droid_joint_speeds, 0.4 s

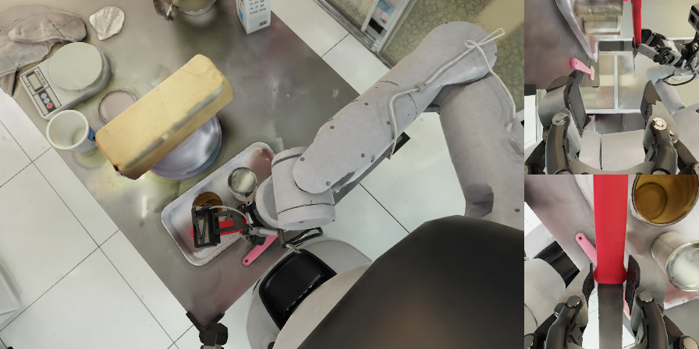R joints -2 -52 6 -130 -5 36 71, 283 -1 147, 15 38 -91, 82 -56 -10, 32. L joints 133 -14 -59 -117 -8 -56 25, 169 192 86, 68 -73 0, 0 0 100, 54. Camera 229 -2 796, 16 -15 -98, -68 -74 0

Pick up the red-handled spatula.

[-0.11, -0.23, -0.17, 0.08, -0.18, -0.29, -0.22, 1.00, 0.00, 0.00, 0.00, 0.00, 0.00, 0.00, 0.00, 0.56]
